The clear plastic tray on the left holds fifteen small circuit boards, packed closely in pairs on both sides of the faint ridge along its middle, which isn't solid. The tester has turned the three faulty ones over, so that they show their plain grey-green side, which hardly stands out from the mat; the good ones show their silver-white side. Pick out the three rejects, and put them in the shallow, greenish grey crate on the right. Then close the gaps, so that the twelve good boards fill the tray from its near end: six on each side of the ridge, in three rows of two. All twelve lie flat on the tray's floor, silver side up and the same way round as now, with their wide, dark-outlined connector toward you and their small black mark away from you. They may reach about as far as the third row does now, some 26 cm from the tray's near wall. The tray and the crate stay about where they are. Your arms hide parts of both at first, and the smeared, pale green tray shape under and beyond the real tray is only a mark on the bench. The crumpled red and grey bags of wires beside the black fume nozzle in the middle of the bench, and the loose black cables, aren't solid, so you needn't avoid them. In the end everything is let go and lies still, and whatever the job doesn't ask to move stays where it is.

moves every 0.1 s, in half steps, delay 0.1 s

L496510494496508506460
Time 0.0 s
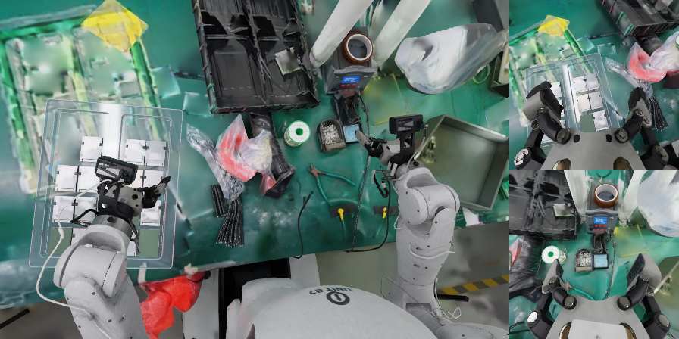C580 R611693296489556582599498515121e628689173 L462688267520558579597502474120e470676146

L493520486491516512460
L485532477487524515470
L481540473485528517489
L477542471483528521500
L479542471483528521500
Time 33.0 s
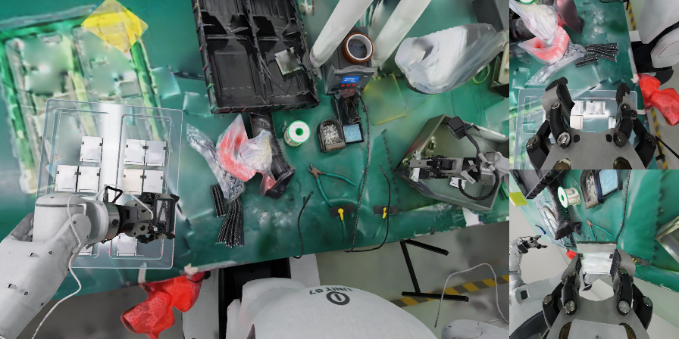C580 R639698269437577513576564486056e680636185 L477700236571570500498502400079e418606176

R559512523501506484490 L437528485497500516500
R559512523499506482490 L435528485499500516500
R563514523499506480490 L433528483499500518500
R559510523501506484490e499496516 L437528483499500516500
R559512521501506484490e499494516 L437528485499500516500
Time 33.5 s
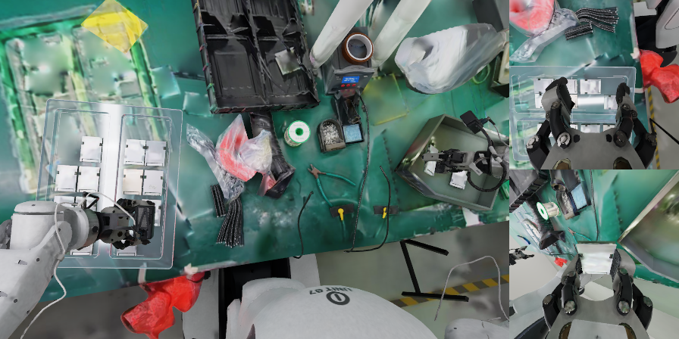C580 R656703274452587515585550482056e679639189 L460708232559581499497502400079e419602175

R567514521499506480490 L433528483499498518500e504478508
R561512521499506482490 L437526485499498518500e504478510
R557512523501506484490 L435528481499500518500
R563512523501506482490 L433530483499502518500
R559512521499506482490 L435528483499500516500
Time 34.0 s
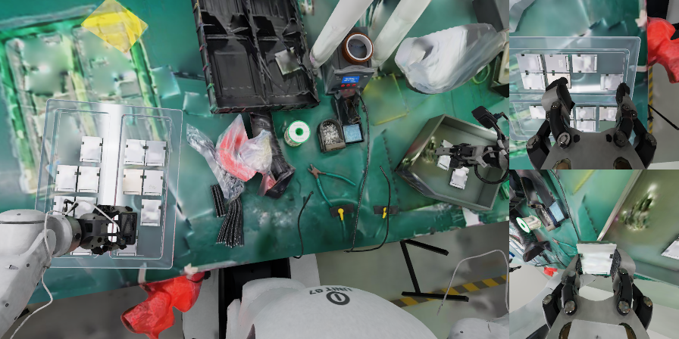C580 R670707278467593515591535478056e678640193 L445714229547588499496501400079e419599176

R557512521499506482490e495494524 L437526485499500516500
R561514521501506482490e495492524 L431528481499500518500
R563512517499504482490 L435526483499500518500
R561512519499506482490 L435528481497500518500
R561514523499506482490 L433530483499500518500
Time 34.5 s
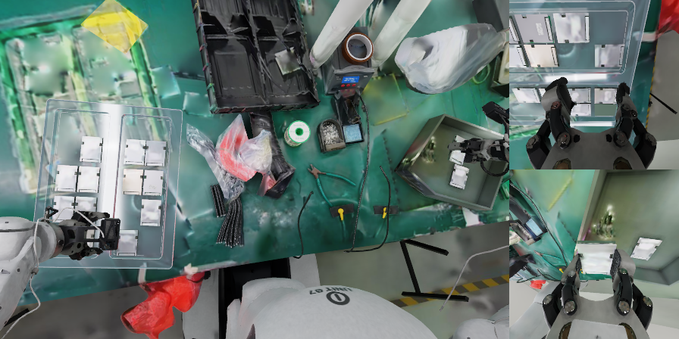C580 R685711283484598515595519474056e676641199 L429720226533594499495501400079e419599177

R559512521501506484490 L437528483499498516500e500502510
R555518518501506484490 L437528481499498516500e500504510
R559526519499506482490 L433528481499500518500
R551528516499506484490e487498531 L437528483499500516500
R539532514501506484490e489498524 L445528484499500514500
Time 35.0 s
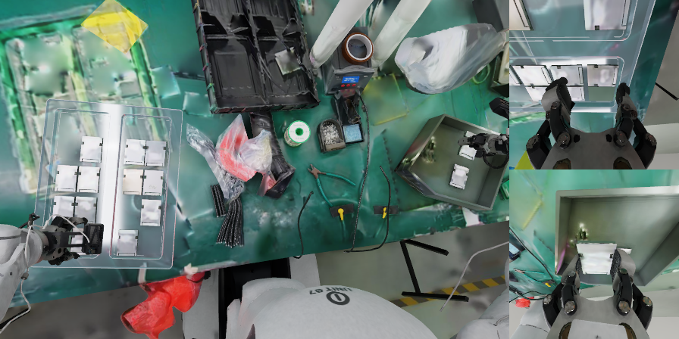C580 R699717287500599514595504470056e673643206 L413727222519598500495501400079e419601178

R532536507499504484490 L451526486499500514500
R522536503499504488490 L459524486499500512500
R518528503498504490490 L466520489500500508500
R516522501498502492490 L472516489498500506500
R508520502 L478514491498500508500
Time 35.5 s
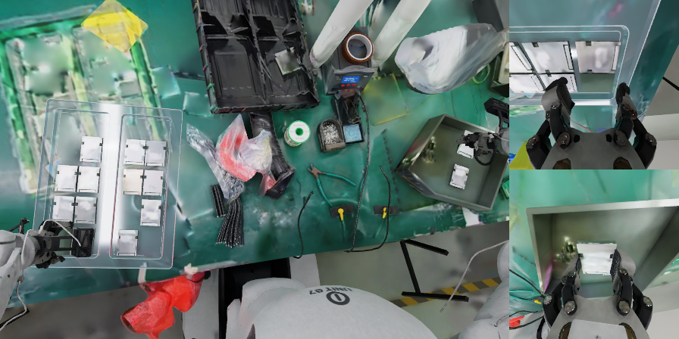C580 R705725289511598513595493468056e670644210 L403731220509600500495500400079e418604178

R506516500 L484514493500500510500
R504514500 L488514495500500508500
R504512498 L496512494500500504500
R504512498 L494512494500500504500
R506512498 L492510494500500506500
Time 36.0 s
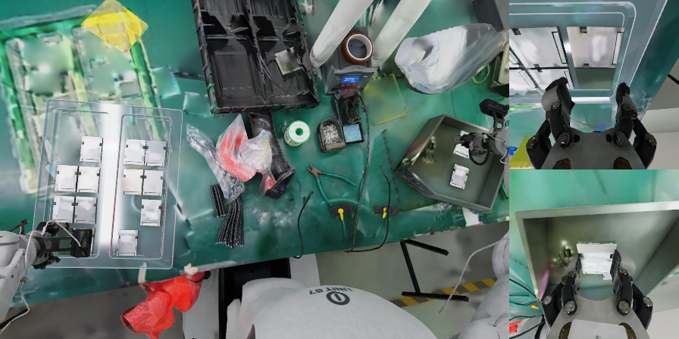C580 R705728289512598513595493468056e669646211 L400734219502600500495500400079e418606178

R504512498 L494512494
R504508500 L496510496498500504500
R504504500 L496506496
R504500498
hold
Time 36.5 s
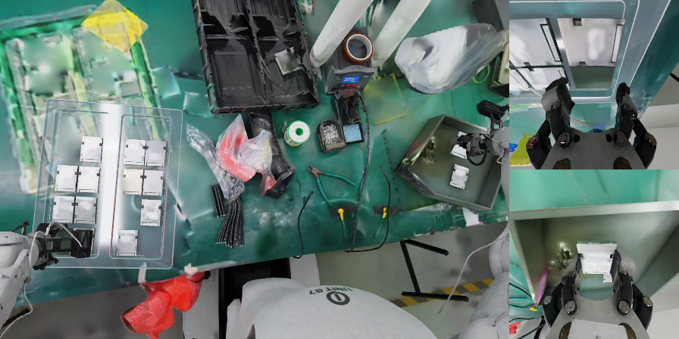C580 R705730289512598513595493468056e668646212 L399735218499600499495499400079e418607178

hold
R506498500
R504498500
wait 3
R502510500 L502510500
R502516500 L502516502
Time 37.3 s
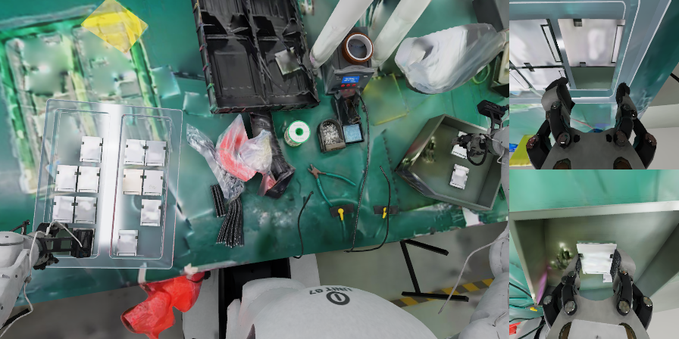C580 R706731289512598514594493468056e668646213 L399736219499600499495499400079e418607178

R500520498 L500516502
R500512498 L496508502
R500510498 L496506500
R502512498 L494508500
R500514498 L496510500
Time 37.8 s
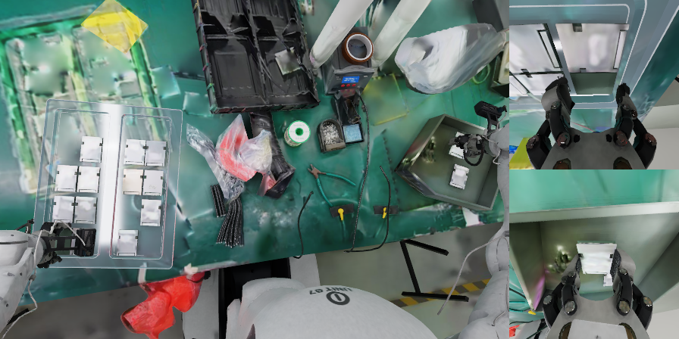C580 R706734289512598514594493468056e666647214 L399739219500600499495499400079e418610178

R500514498 L496510500
R500514498 L496510500
R500510498 L496506500
R500504498500500500521 L498502500500500500479
R502502500500500500521 L496500500500500500479
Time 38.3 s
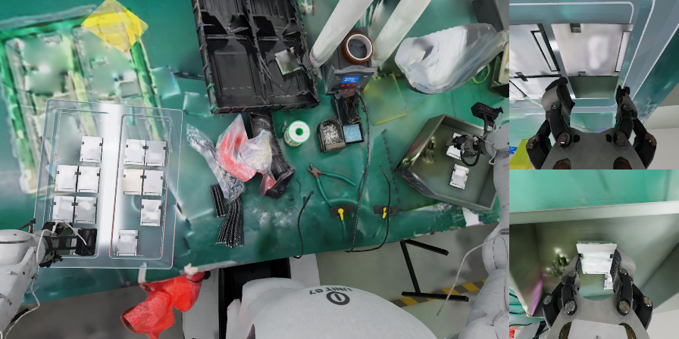C580 R706736289512598513594493468066e665648215 L399741219500600499495499400071e418612178

R502500500500500500516 L498500500500500500486
L498500500500500500487
L498500500500500500487
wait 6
R498478500 L500478500
R498454500 L502458500
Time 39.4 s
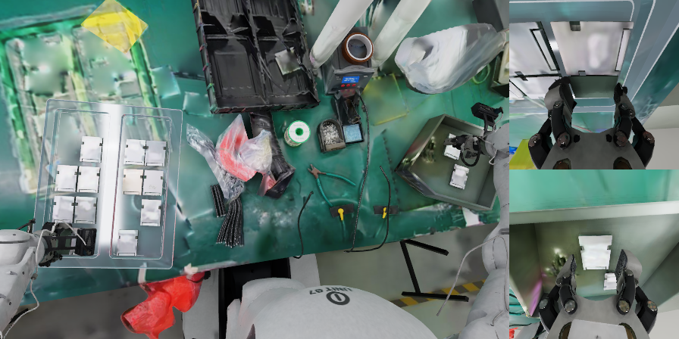C580 R705735289512598513594493468075e667647213 L399740219500600499495499400071e418610178

R490430498502498510500 L530440507500500490490
R478416495503496520500 L560436511501500478490
R468426493505496522500 L567446515501500478490
R458444490505496520500 L565458515499500482490
R459460486501496516500 L561468515499500484490
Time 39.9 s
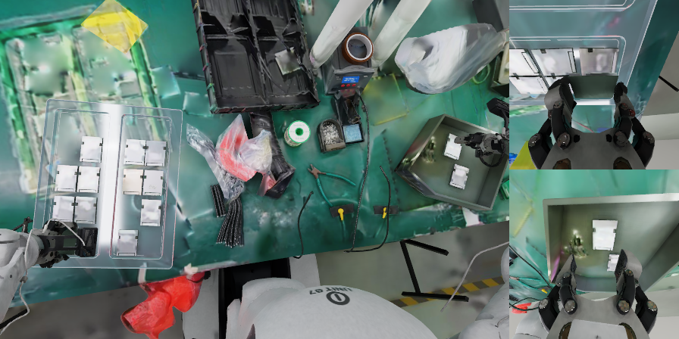C580 R698719287497599515595508471075e672642207 L412727221514599499495500400071e419600178

R455470486501496516500 L561470519501500484490
R445476484501496518500 L565470517501500482490
R447480482501496516500 L563472517501500482490
R447480482501496516500 L561472517501500482490
R443480479501496518500 L565470517501500482490
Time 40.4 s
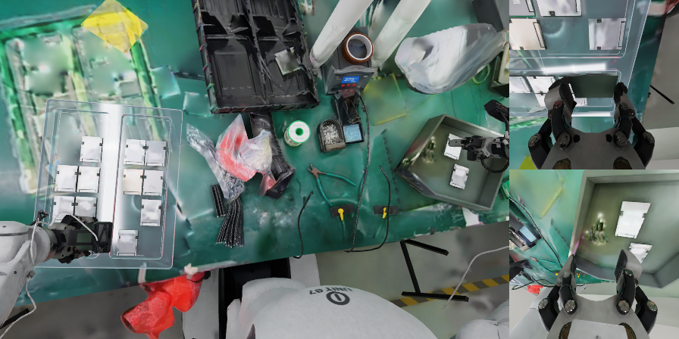C580 R684712283481597516594522474075e676639200 L427720225529596499496500400071e420597178

R447484482501496518500e515476477 L561472517501500484490
R449484482501496516500e513476477 L561472517501500484490
R447482478501494516500 L567472517501500482490
R447482482501496516500 L563472517501500482490e504490510
R447482482501496516500 L563472515501500482490e504492510
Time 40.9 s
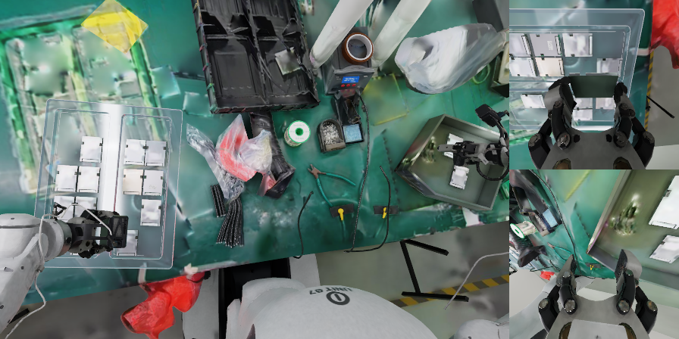C580 R670708279465592516590538479075e679635194 L443713229544590500497501400071e420596177

R441480481501496518500 L564474511499500482490
R447482482501496516500 L562474511499500484490
R447484482501496516500 L565472517501500484490
R443482479501496518500 L569472517501500482490
R447482482501496518500 L565474515501500482490
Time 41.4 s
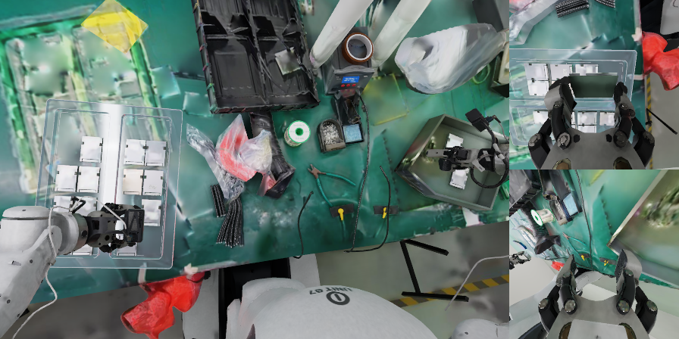C580 R653703274449584515583554483075e681632189 L460707232557582499498501400071e420597179

R447482482501494516500 L563472515501500482490e500504510
R443480481501494518500 L567470515501500480490e500506510
R445482482501496518500 L562474511499502482490
R447484482501496516500 L564474511499502482490
R443482479501496518500 L569472515501500482490
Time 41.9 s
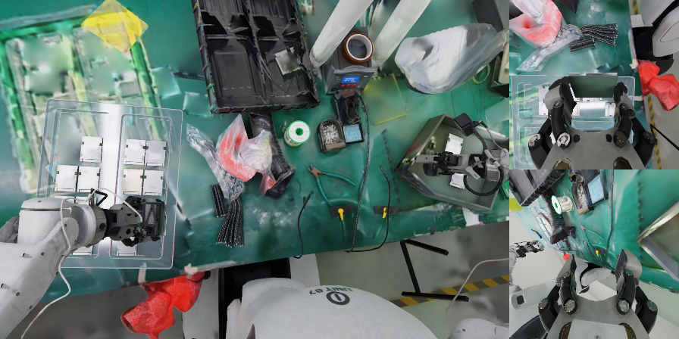C580 R641698270437576515575565486075e682629187 L474701236569573499498501400071e419601179

R445484480499496516500 L565474513501500484490
R447486478499496516500 L565472513501500482490
R441482479501494518500 L567470515501500480490
R445484480501494516500 L563472515501500482490
R445484480501496518500 L563470515501500482490
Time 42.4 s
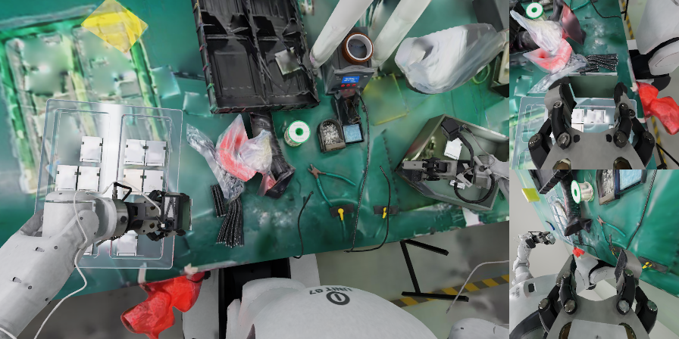C580 R626693266425565513564576490075e682627185 L490695239579561500499501400071e418610179

R441484479499496518500 L567468515501500482490
R445486480499496516500 L563470515501500482490
R443482479501496518500 L565472513501500482490
R439482477501496520500 L569470515501500482490
R445484480499496516500 L565470513501502482490e508566500
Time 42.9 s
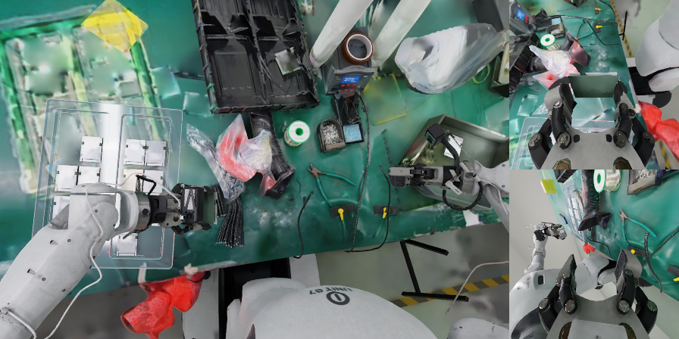C580 R610688261414550511550586494075e682628184 L507688243588548500499500400071e419624179

R445484480499494516500 L565472513501500482490e512566505
R439482479501494520500 L569472513501500480490
R441484479501496520500 L566474509501500482490
R443484479499496518500 L566476507501500482490
R439482479499494518500 L570478507501500480490
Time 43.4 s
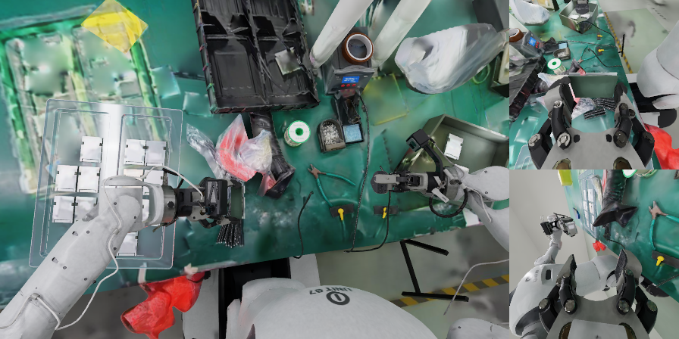C580 R597684257408538508538593496075e682630185 L521683246594535501500501400071e422638182

R441482481501494518500 L568478507499500482490e517536529
R441482481501496520500 L566482507499500482490e519532533
R439482479499496520500 L570482507501502482490
R443484479499494518500 L566486505499502484490
R441482481501494518500 L566488507499500484490
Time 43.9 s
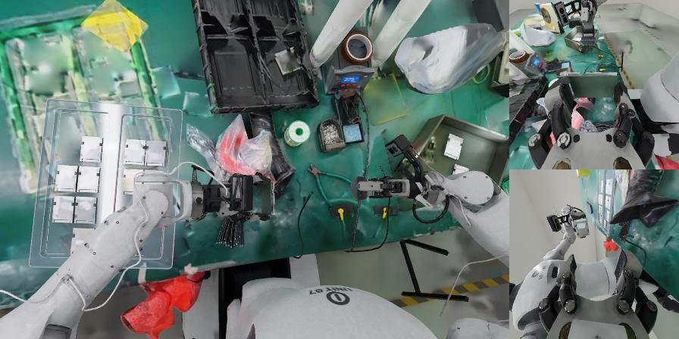C580 R583680252403523504522597498075e680636187 L539678248598520500500501400071e428650187

R437482483501496520500 L570488507499498482490
R441484483501496518500 L566490503499500482490e531536525
R446490488499496516500 L560494501499500484490e529528525
R452492492499496516500 L552498500501500486490
R458496492499496514500 L546496498501500488490
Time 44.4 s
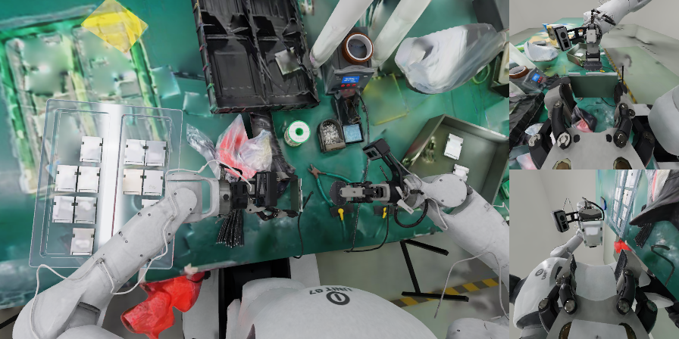C580 R569676249400507500507600500075e677645190 L554676249600505501501501400071e436659192

R468498497500498510500 L536498500498500490490
R476498497502498508500 L528498499498500492490
R480500499e488524499 L522500499e507502516
R484502499e490520498 L518500499e501494518
R488498501 L514500499
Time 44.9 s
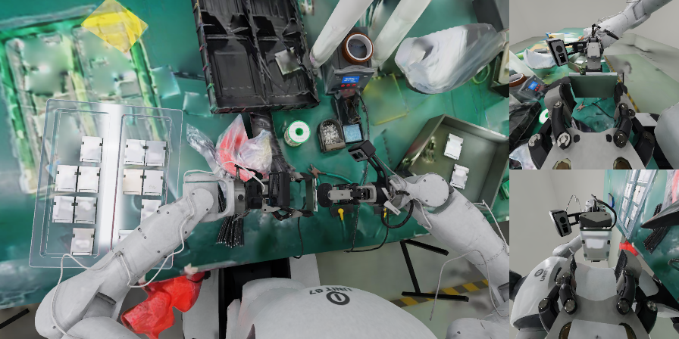C580 R562676249400502499502600501075e674651192 L561676249600500502502500400071e440664194

R488498501 L512500501
R488498501 L512500499
R488498499500500502500 L512500499
R488498499 L512500501
R492500498 L510500500
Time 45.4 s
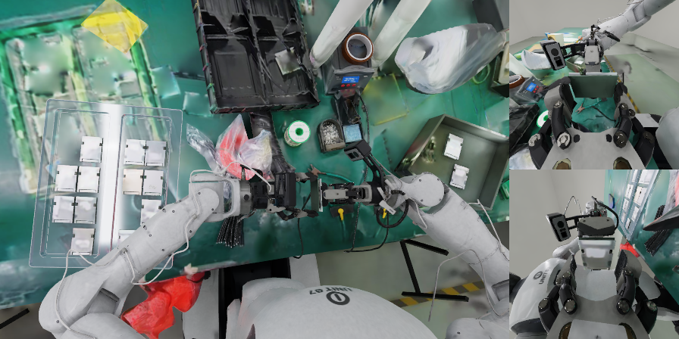C580 R560676249400501499501600501075e673653192 L564676249600500501501500400071e441664196

R496500498500500502465 L504500500e497492512
R498498500500500502465 Le496490510
R500500500498500500477
R500500500498500500484
R500500500500500500484
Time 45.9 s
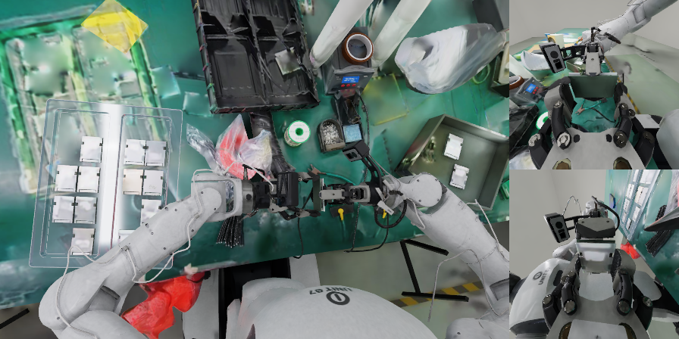C580 R559676249400501499501600501057e672654192 L565676249600500501501500400071e441664197

R500498500500500500484
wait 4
L500500500500500502514
L500500500500500502508
L500498500500500500505
L502494498
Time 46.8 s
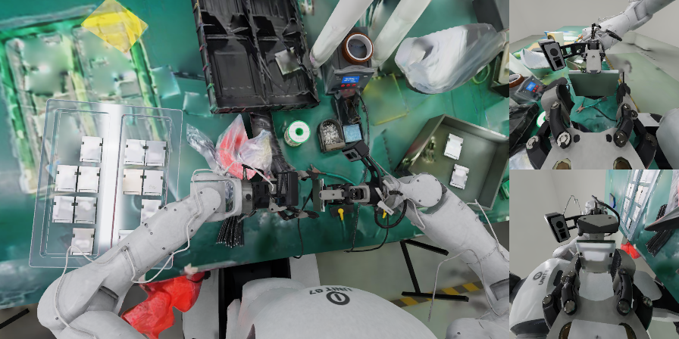C580 R559675249400501499501600501057e673653192 L564677249600501502502500400079e440662197

L502494498
L502494498
R526502501498500494490 L480496497500502502500
R550504502498502490490 L460496498500502506500
R566510507499504482490 L444498504501500512500
R570516507497504478490 L440500503503500518500
R566516509497504478490 L444500504503500520500
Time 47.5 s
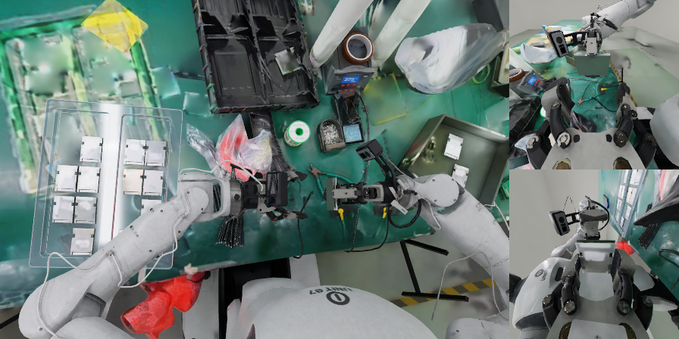C580 R571677250401512501512599499057e677645189 L554677249599510501501500400079e435656196

R566520511497504478490 L444502506501502520500
R568522511495504478490 L442506505501502520500
R565522513497504478490 L446508510503500518500
R565522515497504478490 L448510510503500518500
R569526515497506478490 L444512510501502520500
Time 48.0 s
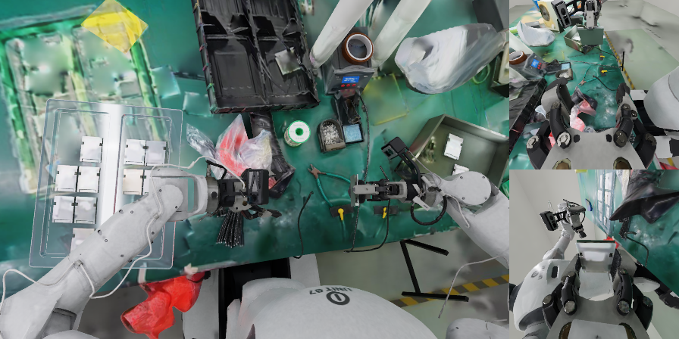C580 R587682252405530502530595495057e681634186 L540680250596528500500500400079e427645193

R565524515497506478490 L447512512501502518500
R565526513497504478490 L449514516501500520500
R569524515497504476490 L445520518501500522500e486460501
R567524515497504478490 L449518516503500518500e488464503
R565522515497504478490 L449524516501500518500
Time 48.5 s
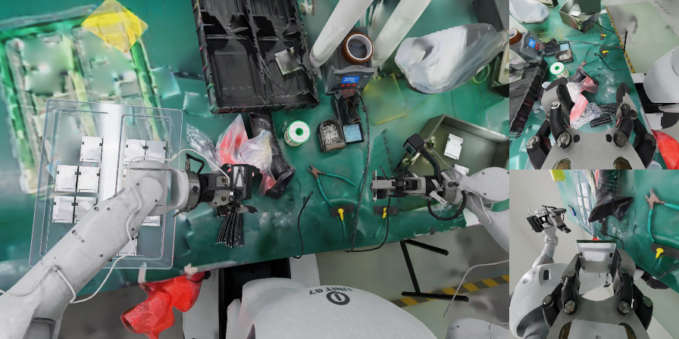C580 R603688255412548505547588491057e682628184 L526685253589545500499501400079e423637193

R569526515497506476490 L447528516501500520500
R565522517497506478490 L451526518501500520500
R565522515497504480490 L453526520501500520500
R569524515497504478490 L451530520499500520500
R567522515497506478490 L455528520499500518500
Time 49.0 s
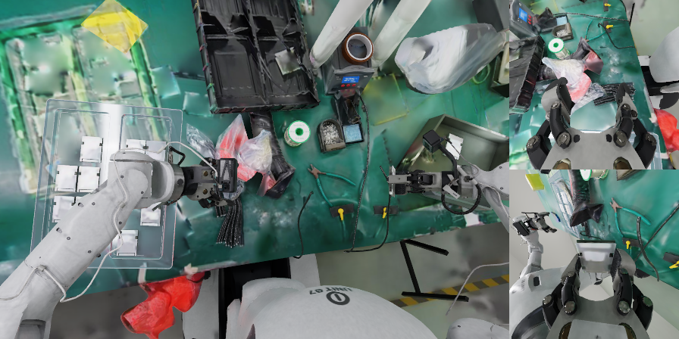C580 R620695258424564506563576486057e682625183 L513693257579561499498501400079e422633193

R565520515497504478490 L457530520501500520500
R569522515497504478490 L457532522501502520500e501490516
R563522517499506480490 L459530520501502518500e501490518
R563522515497506480490 L459530522501500518500
R567524513495504478490 L457534522501500520500
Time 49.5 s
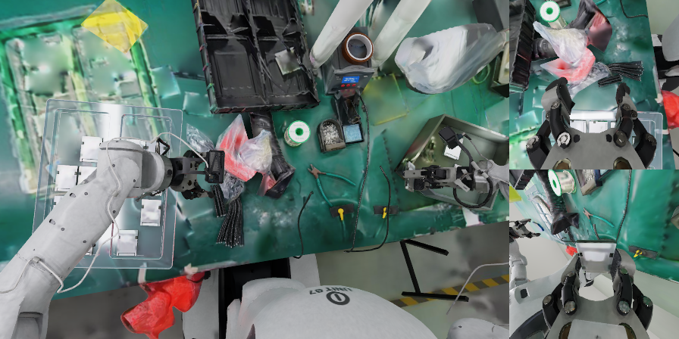C580 R638701261440579506578560481057e682626184 L501702263566575500498501400079e423631197

R563520515497504480490 L461534520499502520500
R561520515499504480490 L461532520499502520500
R565522515497504478490 L457534524501502520500
R561522515497504480490 L461532522501500518500
R561522517497506482490 L461532520501500520500
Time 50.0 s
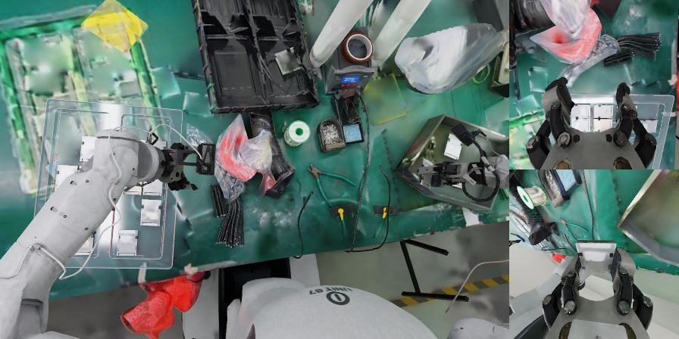C580 R653706264454589505586546478057e682629186 L491710267553585499497501400079e424630201

R567524515497506480490 L459534522501502522500
R561520515497504480490 L461532520499502518500
R561520513497504480490 L461532522499502518500
R563524513497506478490 L457536522501502520500
R562524511497506480490 L461534520501502520500
